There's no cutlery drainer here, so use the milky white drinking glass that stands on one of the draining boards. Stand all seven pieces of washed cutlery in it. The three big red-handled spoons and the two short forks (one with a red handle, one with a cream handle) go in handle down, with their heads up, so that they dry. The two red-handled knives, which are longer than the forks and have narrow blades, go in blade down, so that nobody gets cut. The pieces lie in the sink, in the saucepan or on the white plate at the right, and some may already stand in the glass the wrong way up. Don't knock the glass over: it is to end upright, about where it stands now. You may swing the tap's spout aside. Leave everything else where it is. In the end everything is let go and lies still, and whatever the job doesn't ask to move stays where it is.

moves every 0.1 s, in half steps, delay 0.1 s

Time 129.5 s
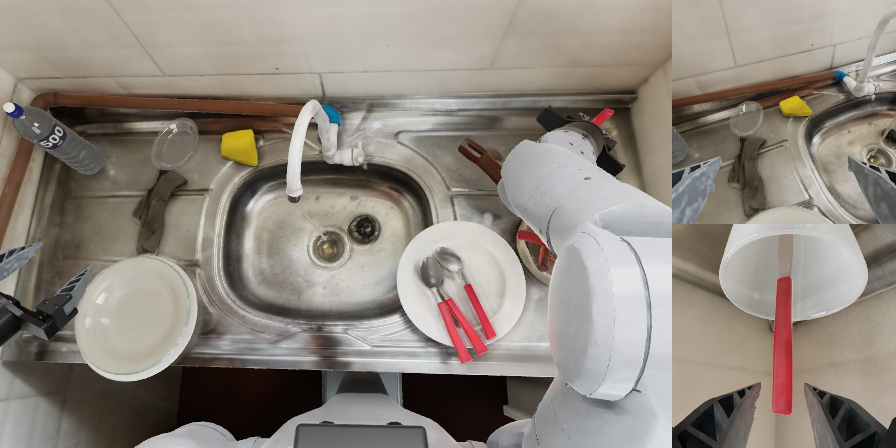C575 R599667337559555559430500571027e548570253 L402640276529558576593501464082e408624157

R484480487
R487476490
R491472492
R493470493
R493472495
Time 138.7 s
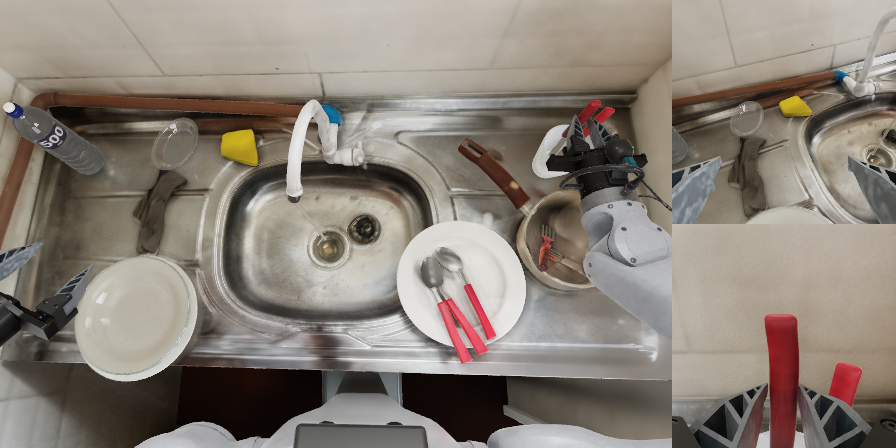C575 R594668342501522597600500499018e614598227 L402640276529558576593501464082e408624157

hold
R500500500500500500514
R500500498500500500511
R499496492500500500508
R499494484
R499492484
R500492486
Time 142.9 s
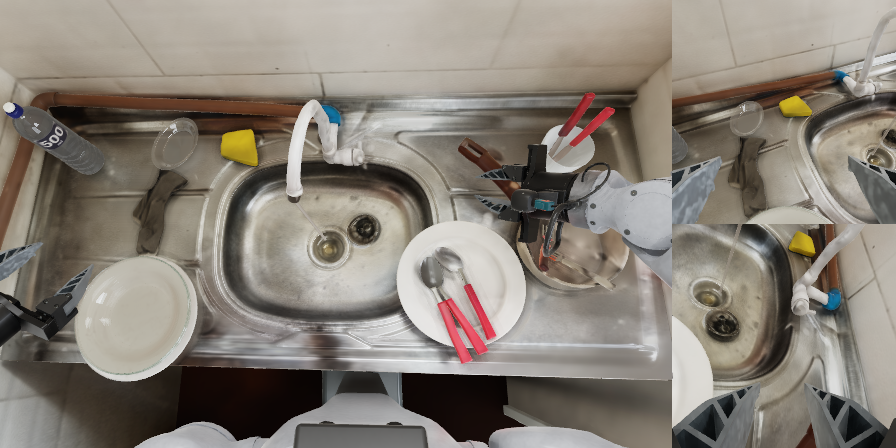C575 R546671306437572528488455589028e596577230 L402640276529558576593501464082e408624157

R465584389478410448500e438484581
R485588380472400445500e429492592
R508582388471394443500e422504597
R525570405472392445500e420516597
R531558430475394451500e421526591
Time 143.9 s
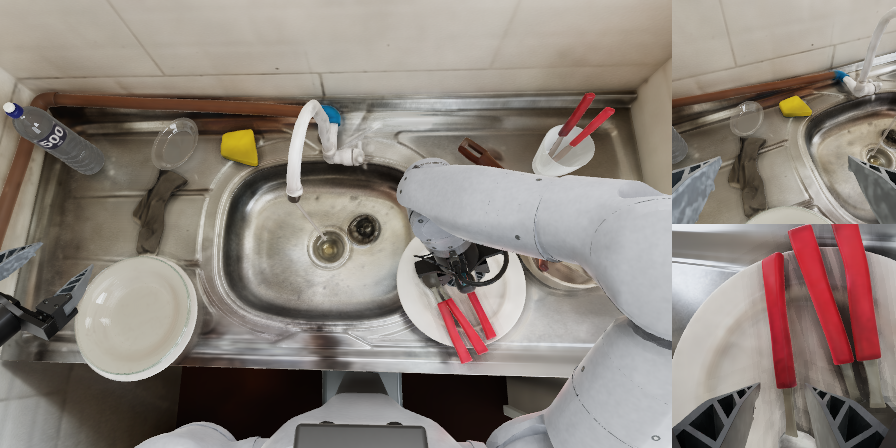C575 R550698275540586468410530467028e565583265 L402640276529558576593501464082e408624157

R496506499499488496500e488510510
hold
hold
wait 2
R505512495e509508506
R516528490500502502500e524522512
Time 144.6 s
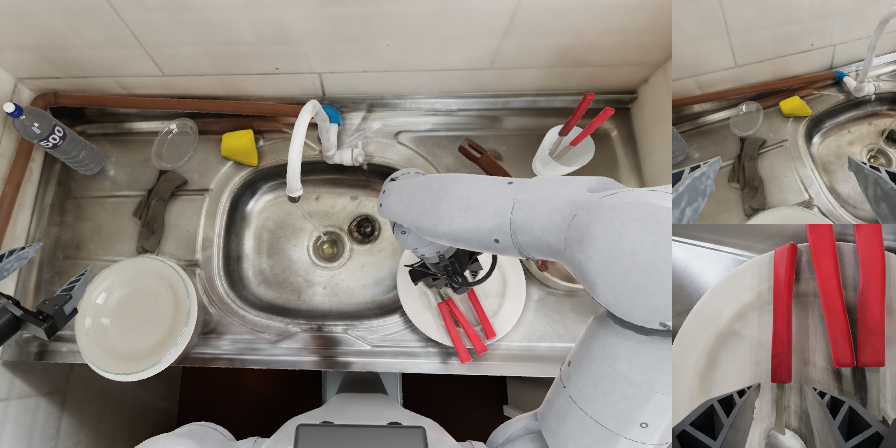C575 R550700275544585470413531462028e563585268 L402640276529558576593501464082e408624157

R518532487e529524511
R512518488e517514507
R503506494
hold
hold
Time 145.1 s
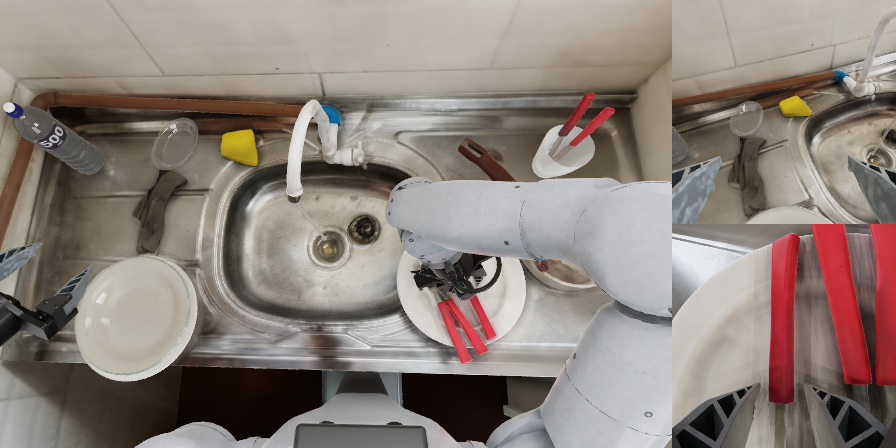C575 R552704273543585469412530463028e566588269 L402640276529558576593501464082e408624157

hold
R502500500502502500473
R502500500502502500473
R500500500500500500487
R500500500500500500487
R500500500500500500487
R498488502
R495476503
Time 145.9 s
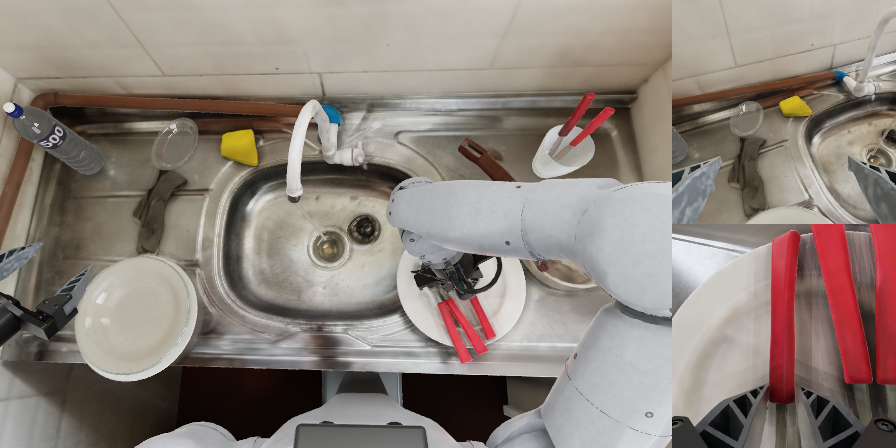C575 R552703273542585469412530463014e566587269 L402640276529558576593501464082e408624157

R495472507
R493472507
R493470507
R493470507
R495482505e509498495
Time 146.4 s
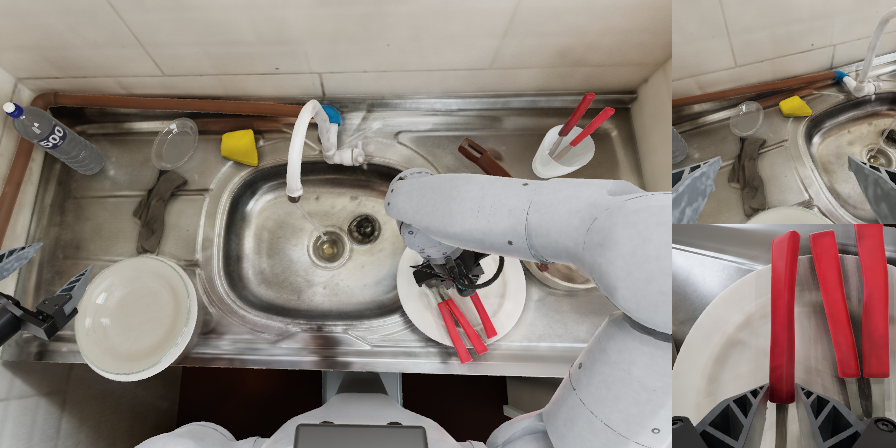C575 R551696274542585469412530463014e566584266 L402640276529558576593501464082e408624157

R497494504e512506502
hold
hold
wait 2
R505494517508504499490e507494493
R521476558530512503490e529476470
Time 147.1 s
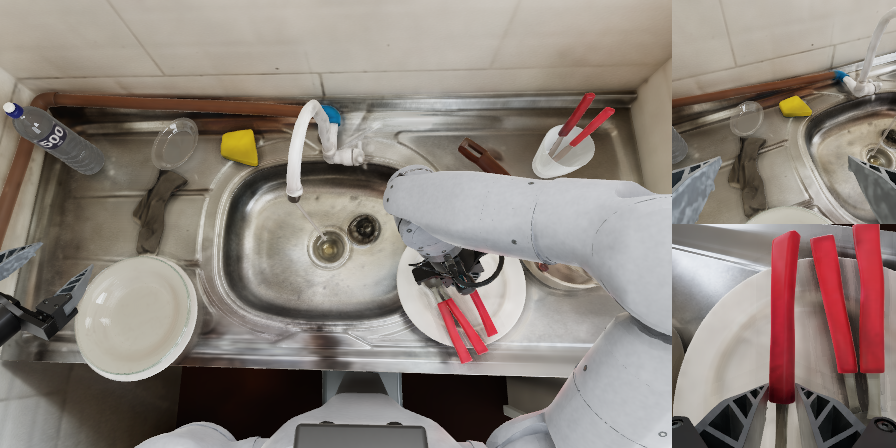C575 R550695275542586470412531465014e570582262 L402640276529558576593501464082e408624157

R545446611556522507490e557458436
R562412646577530512490e582450404
R573378664592532519490e596458382
R574350658595530523490e600474368
R571332637593524525490e594496371
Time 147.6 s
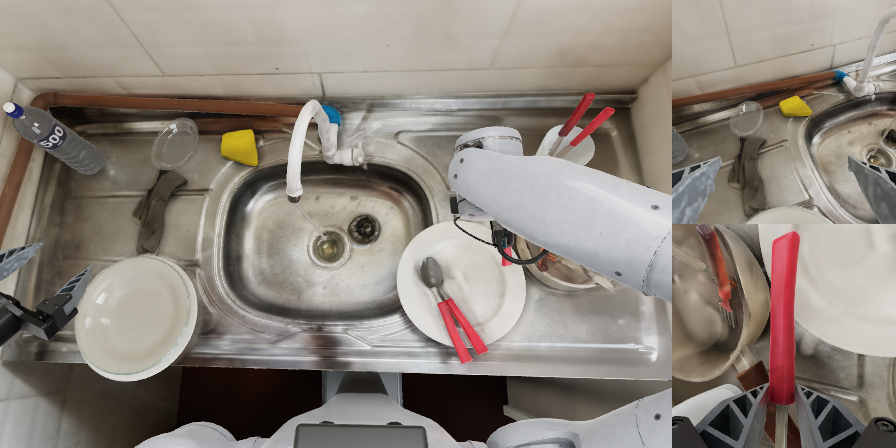C575 R566671312531591526405530510014e585575243 L402640276529558576593501464082e408624157

R562336607583518525490e581512385
R545364570566512521490e563522411
R527412537541508513490e539518446
R508464511517502507490e516510476
R502492502
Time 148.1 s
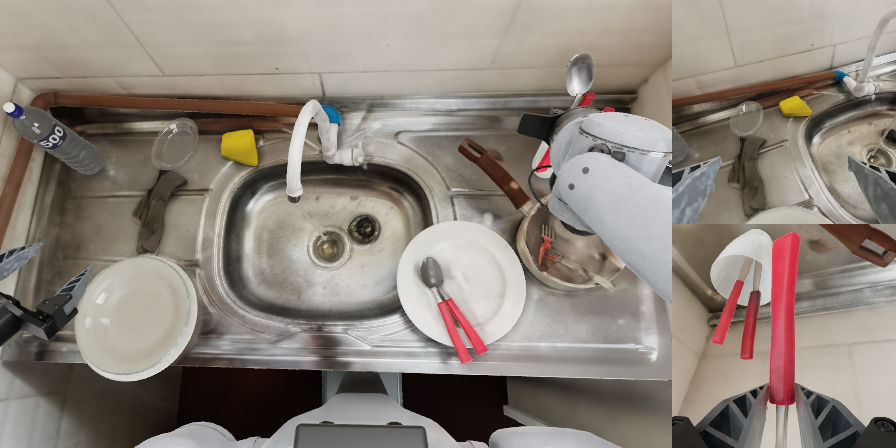C575 R576643329524572565404506528014e599577224 L402640276529558576593501464082e408624157

hold
hold
hold
R513506506504502501490e502502498
R545516523514506500490e507506495
R579530535527506498490e514510490
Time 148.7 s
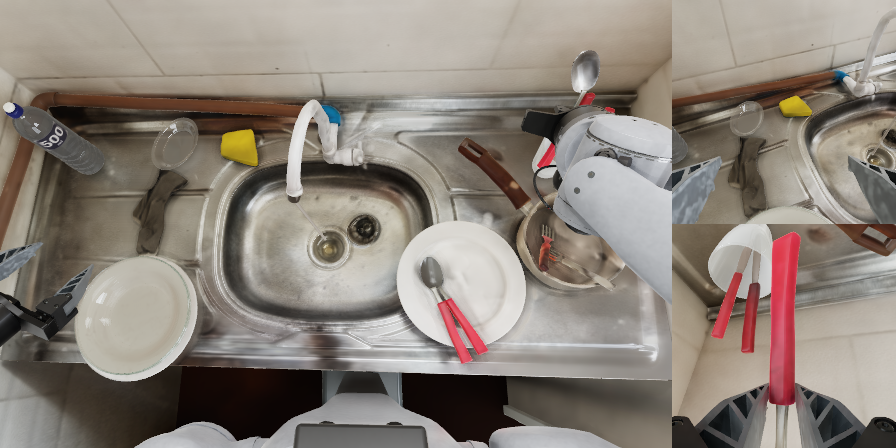C575 R580644332525568569405504530014e600578223 L402640276529558576593501464082e408624157

R594540531531502497490e518514487
R584542518529498497490e519516485
R562534508525494496490e516514486
R535526499514494498490e511510492
R515514496e505504495
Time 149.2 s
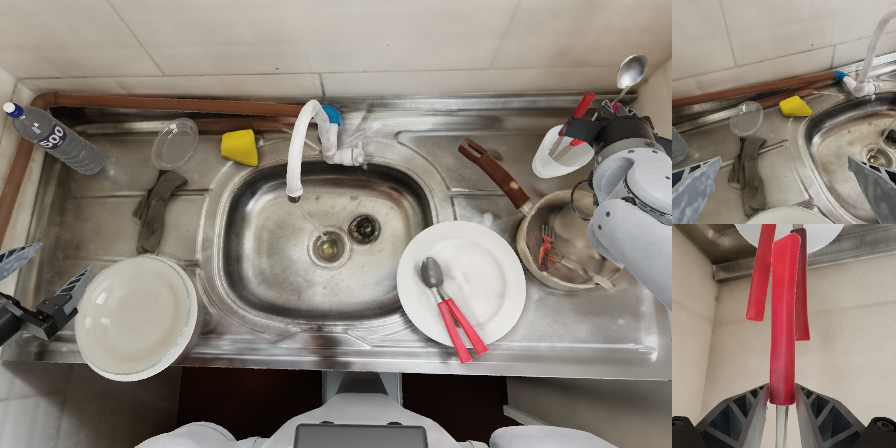C575 R597652337524548584404500527014e604581220 L402640276529558576593501464082e408624157

R504504499
hold
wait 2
R500512502e503506507
R498542510500498498490e514520529
R497580516e525542549
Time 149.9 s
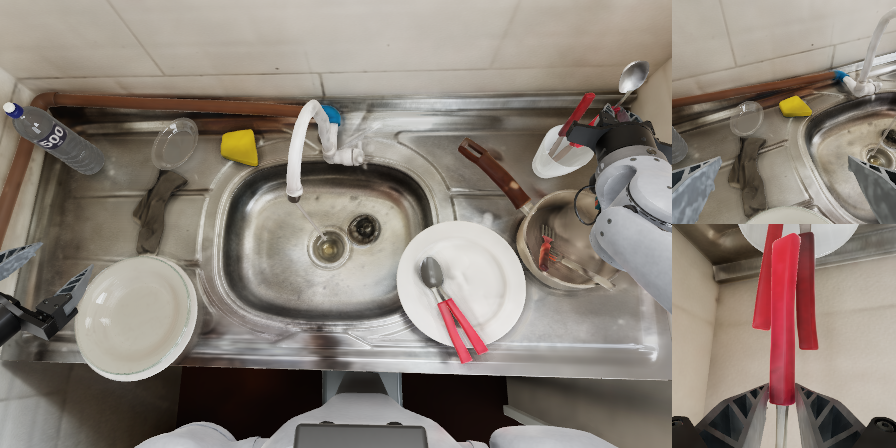C575 R598655338524547585404500526014e606584223 L402640276529558576593501464082e408624157

R498608510e531560558
R502620500e532568552
R507608493e528564539
R508574491495502503490e519544523
R503534494e507520509
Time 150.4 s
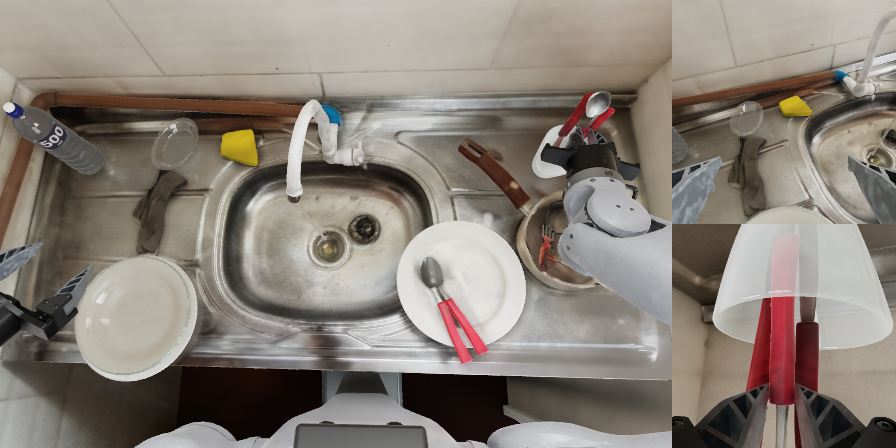C575 R598678339523548585404500526014e611595232 L402640276529558576593501464082e408624157

R502508500
hold
hold
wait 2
R500498500500500500514
R498498498500500500514
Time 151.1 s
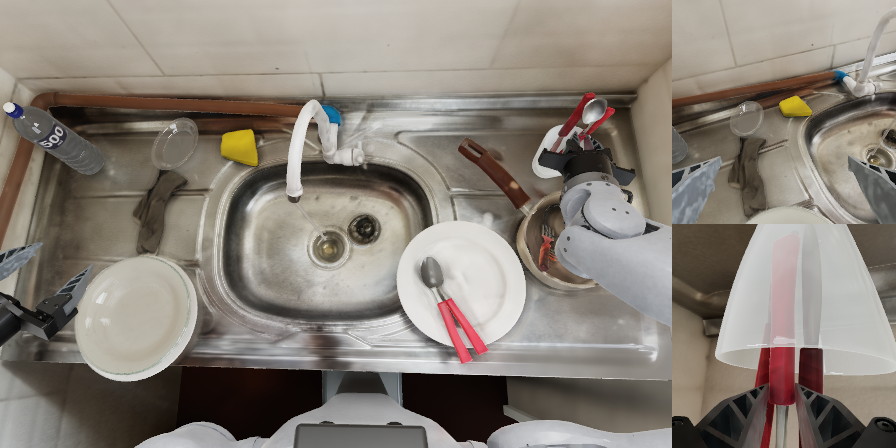C575 R599679339523548584404500527016e612597233 L402640276529558576593501464082e408624157

R496490489500500500511
R495486479
R496482477
R495482481
R496478485
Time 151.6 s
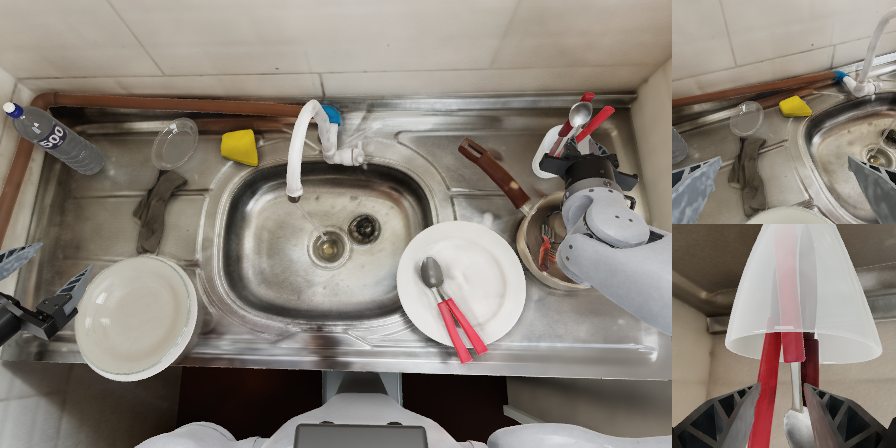C575 R597676335523548585404500526027e612595229 L402640276529558576593501464082e408624157

R498474488
R498470489
R497474491
R499486496
R500496498
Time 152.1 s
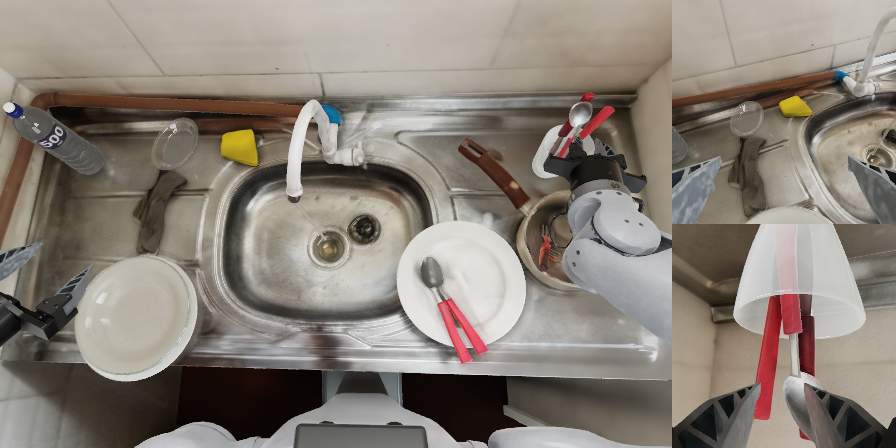C575 R597670333523548585404500527027e611592225 L402640276529558576593501464082e408624157

hold
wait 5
R503502496498504500500e500498502
R510504489490510500500e496494501
R512506478479516503500e494490501
R511502469473520502500e490484500
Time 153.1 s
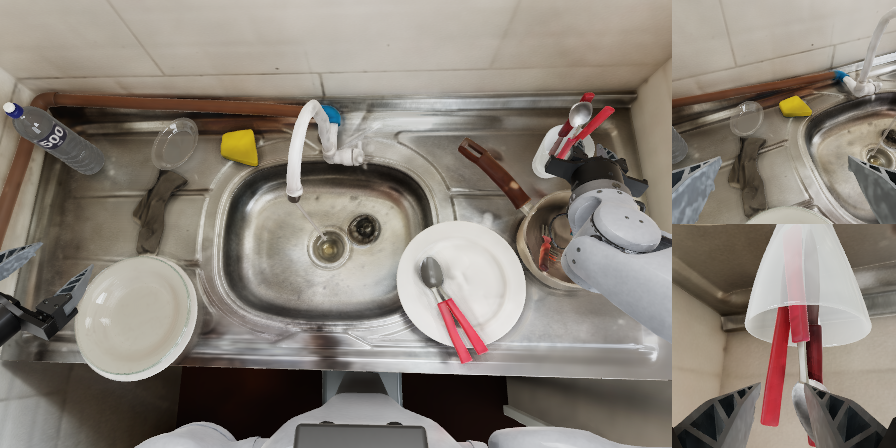C575 R599672329529556578406501534027e610590225 L402640276529558576593501464082e408624157

R504498460467520501500e488482502
R493494452465518503500e486480502
R484490451467514503500e486482500
R477486456469508503500e488484500
R477486464477504502500e490488500
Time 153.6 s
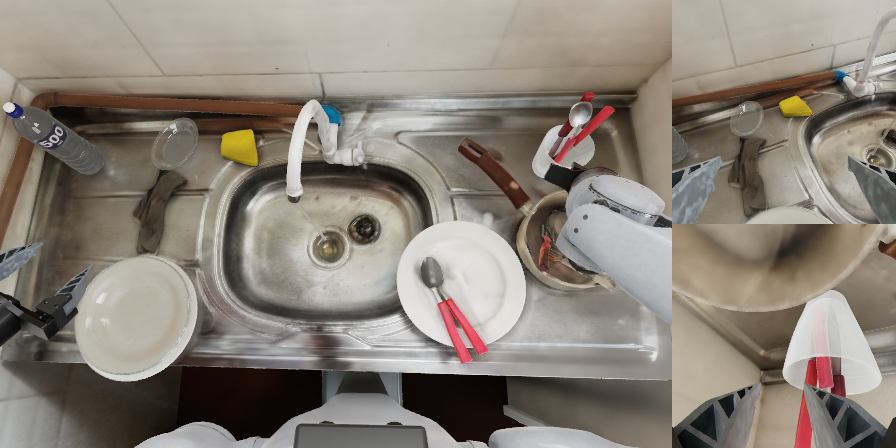C575 R596673316536579550412512545027e608587225 L402640276529558576593501464082e408624157

R487486482488502500500e494492501
R495494493e498496502
hold
hold
hold
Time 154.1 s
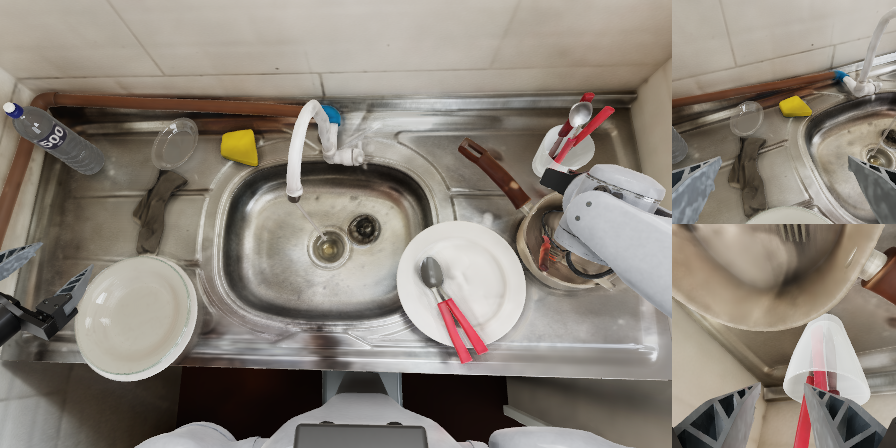C575 R594672313536582545412514545027e607586225 L402640276529558576593501464082e408624157

hold
R503508494493502503500e501502504
R504534476480508511500e506512513
R501562456462512522500e510522524
R490580438448514534500e515534531
R481578432445514542500e519542533
R472568435448512544500e519544531
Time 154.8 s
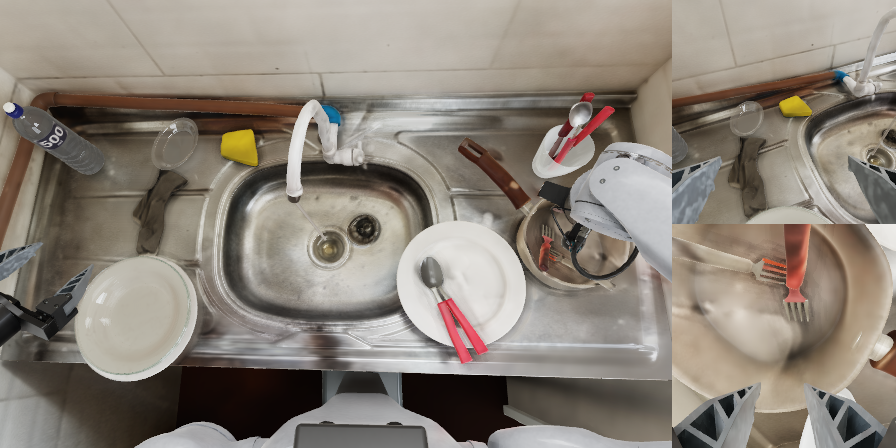C575 R592686300517598509413511548027e609591230 L402640276529558576593501464082e408624157

R470552445457512544500e516542527
R474534461468508537500e513534518
R485518479482504523500e508524511
R495508493494502509500e504510503
hold
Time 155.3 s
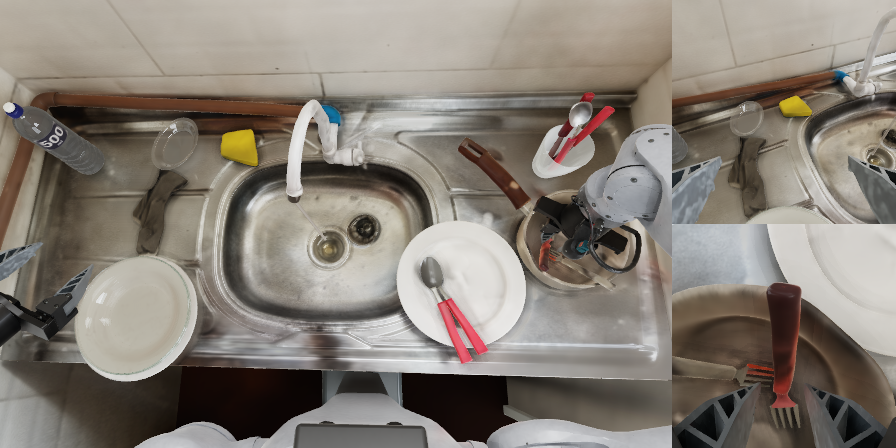C575 R586694291491598484414500552027e612598234 L402640276529558576593501464082e408624157

hold
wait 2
R498512498500502500500e501504504
R497534495500506500500e503510509
R495542491498506500500e503512509
R498524489e501508504
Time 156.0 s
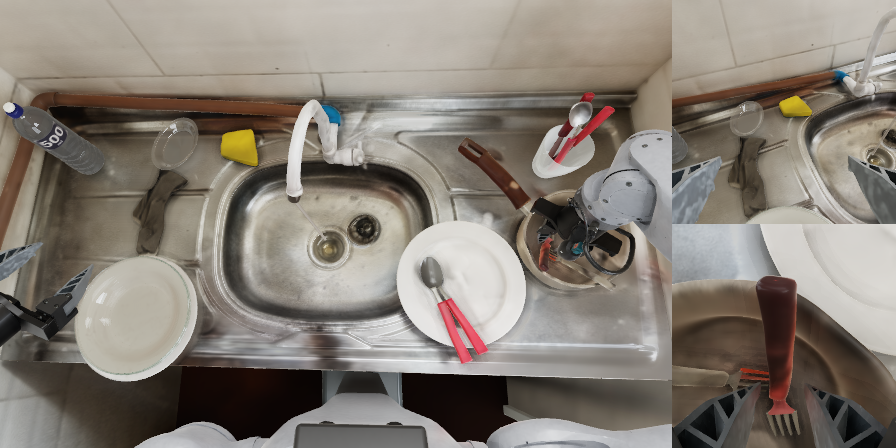C575 R586699291490598485416500554027e612599235 L402640276529558576593501464082e408624157

R499506496
hold
hold
hold
R500500500502500500474
R500500500502500500474
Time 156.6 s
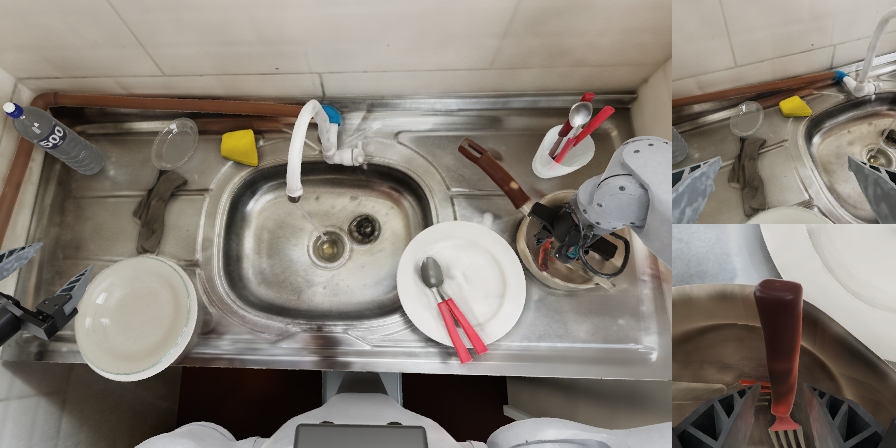C575 R586700290490598485416500554014e612599236 L402640276529558576593501464082e408624157

R498500500500500500487
R500502500500500500488
R500500500500500500488
hold
R500488502
R502476502
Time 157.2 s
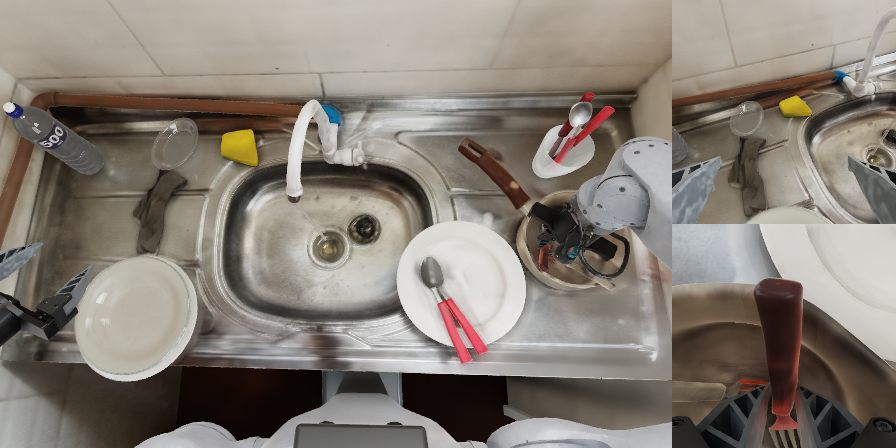C575 R585699290490598485416500555014e612599235 L402640276529558576593501464082e408624157

R504476503
R504488503
R502496500
hold
hold
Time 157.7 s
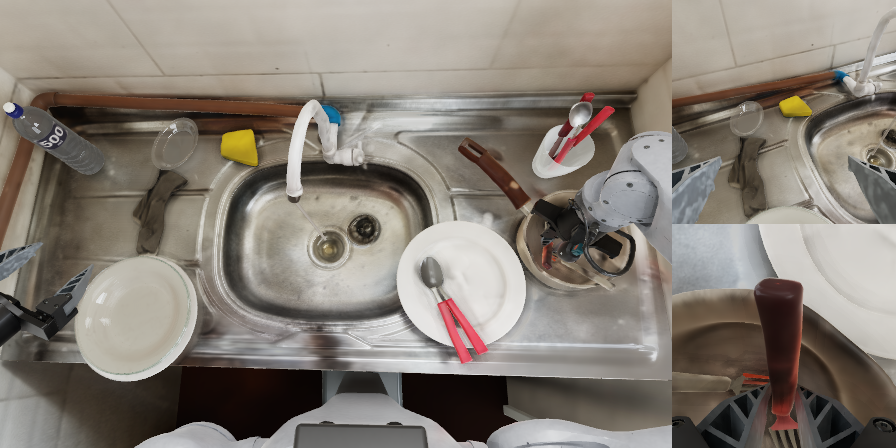C575 R586696290490598485416500555014e612597234 L402640276529558576593501464082e408624157

R503468505e497488493
R507410509e491470480
R508396513e490466474
R506440513e494482485
R501482506
hold
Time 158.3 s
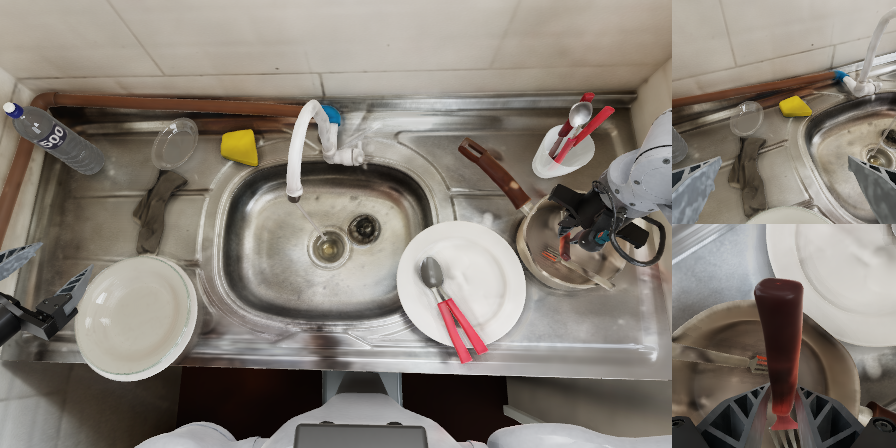C575 R587681291490598485416500555014e611593231 L402640276529558576593501464082e408624157

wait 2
R499496504502500498490e496494501
R500490514507498493490e488482502
R498480526515494484490e477466502
R496470538522492477490e463448502
R494458548527488472490e447434500
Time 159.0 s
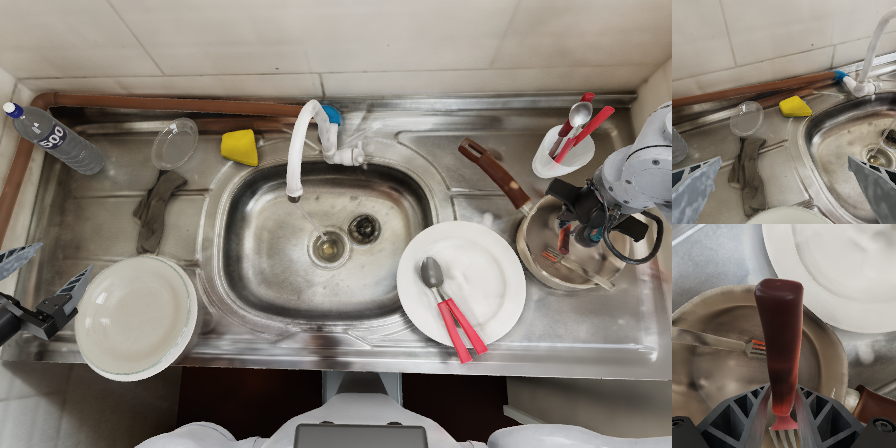C575 R586678297499600495415502552013e605587230 L402640276529558576593501464082e408624157

R495448556534482467490e432424495
R492438564539478462490e419418487
R488430563541472460490e404418479
R482424562543464458490e392420468
R477418553541460456490e381428461
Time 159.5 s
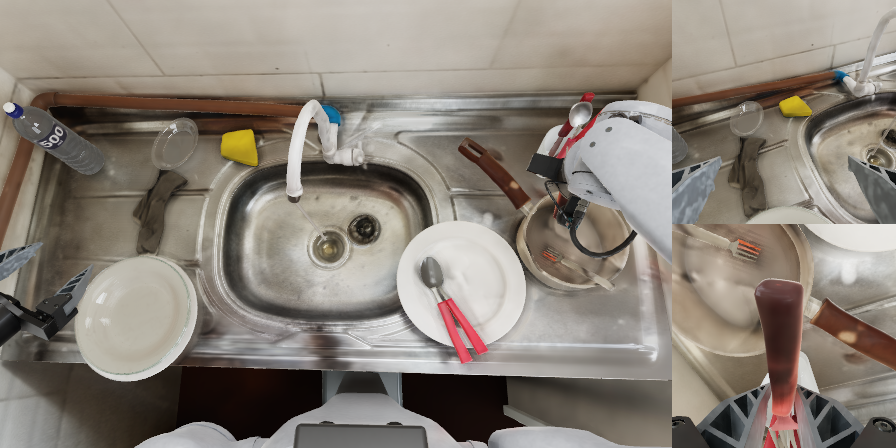C575 R582662314527590534407514535013e585569227 L402640276529558576593501464082e408624157

R469420542535454457490e372440453
R463426530529450456490e367452448
R461438514523450457490e365468446
R462454500513452458490e369482447
R468470485504456460490e374496449
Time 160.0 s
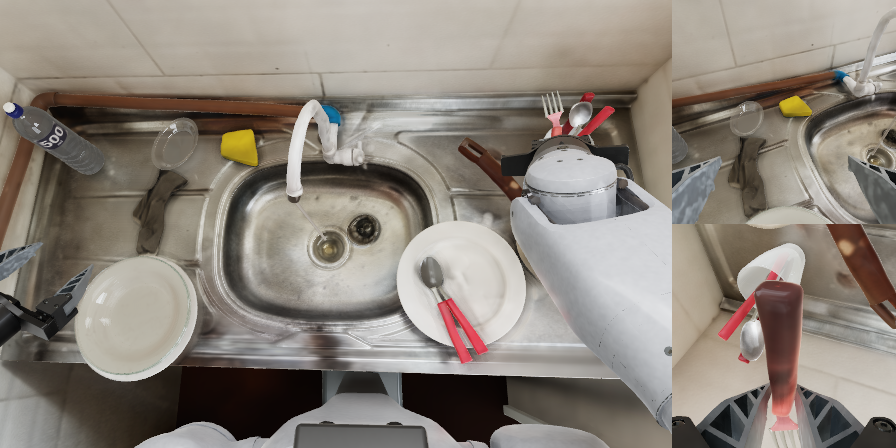C575 R571646321531567568410543498013e555558215 L402640276529558576593501464082e408624157

R474486474498458463490e384508451
R483498465493466467490e396516457
R492506462490474472490e410520465
R499508465490480476490e427522472
R505508470493486483490e449518480
